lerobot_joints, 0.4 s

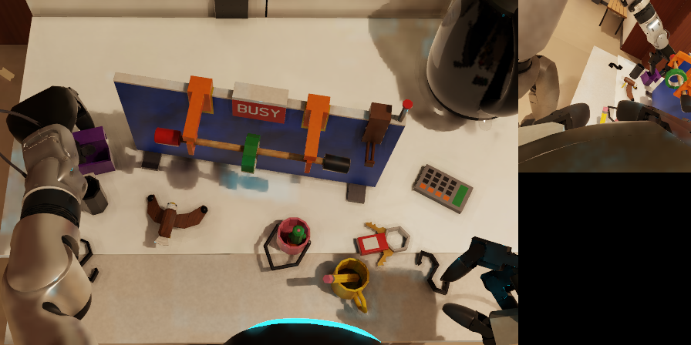R joints 5 -96 49 -6 31 -54 -29, 198 -171 188, -6 95 -32, 88 20 44, 24, tips -30 67 126, -27 99 122, -56 44 54. L joints -53 40 -58 66 -10 15 3, 398 287 53, 9 -26 -96, 94 35 -1, 20, tips 6 72 130, 3 98 133, 43 41 59. Camera 16 30 871, 40 2 -92, 10 -100 2
{"right_j1.pos": 4.6, "right_j2.pos": -96.0, "right_j3.pos": 48.8, "right_j4.pos": -6.3, "right_j5.pos": 30.6, "right_j6.pos": -53.9, "right_j7.pos": -28.8, "right_grip.pos": 26, "right_thumb_x.pos": -29.9, "right_thumb_y.pos": 67.3, "right_thumb_z.pos": 126.2, "right_index_x.pos": -26.5, "right_index_y.pos": 99.2, "right_index_z.pos": 121.8, "right_middle_x.pos": -56.1, "right_middle_y.pos": 44.3, "right_middle_z.pos": 53.9, "left_j1.pos": -53.1, "left_j2.pos": 39.8, "left_j3.pos": -58.1, "left_j4.pos": 66.0, "left_j5.pos": -9.6, "left_j6.pos": 15.0, "left_j7.pos": 2.5, "left_grip.pos": 20, "left_thumb_x.pos": 6.4, "left_thumb_y.pos": 72.4, "left_thumb_z.pos": 129.7, "left_index_x.pos": 2.6, "left_index_y.pos": 98.5, "left_index_z.pos": 132.9, "left_middle_x.pos": 43.0, "left_middle_y.pos": 40.9, "left_middle_z.pos": 58.7}

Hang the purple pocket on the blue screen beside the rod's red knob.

{"right_j1.pos": 4.6, "right_j2.pos": -96.0, "right_j3.pos": 48.8, "right_j4.pos": -6.3, "right_j5.pos": 30.6, "right_j6.pos": -53.9, "right_j7.pos": -28.8, "right_grip.pos": 33, "right_thumb_x.pos": -29.8, "right_thumb_y.pos": 68.1, "right_thumb_z.pos": 126.1, "right_index_x.pos": -26.2, "right_index_y.pos": 98.4, "right_index_z.pos": 121.5, "right_middle_x.pos": -56.0, "right_middle_y.pos": 44.3, "right_middle_z.pos": 53.8, "left_j1.pos": -55.2, "left_j2.pos": 51.8, "left_j3.pos": -58.3, "left_j4.pos": 50.2, "left_j5.pos": -9.3, "left_j6.pos": 20.2, "left_j7.pos": -4.7, "left_grip.pos": 3, "left_thumb_x.pos": 6.4, "left_thumb_y.pos": 72.4, "left_thumb_z.pos": 129.7, "left_index_x.pos": 2.6, "left_index_y.pos": 98.5, "left_index_z.pos": 132.9, "left_middle_x.pos": 43.0, "left_middle_y.pos": 41.0, "left_middle_z.pos": 58.7}
